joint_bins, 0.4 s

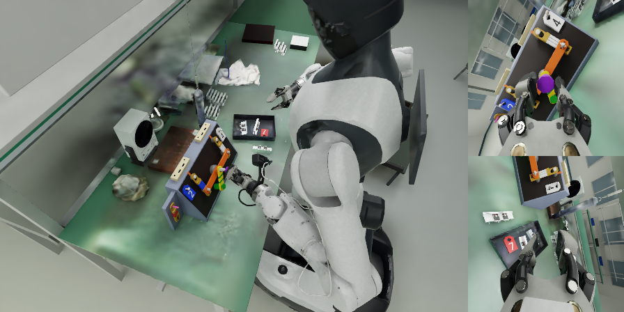R joints -151 -40 127 -122 -112 -15 -39, 273 -282 201, 60 73 -34, 62 -15 77, 36. L joints 119 -62 -60 -118 134 15 -4, 296 91 145, 88 -43 -18, -41 -54 -73, 32. Camera 48 628 995, 26 -56 -79, -91 -41 0

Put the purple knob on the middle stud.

128 128 128 128 128 128 128 77 126 126 129 130 131 130 128 0
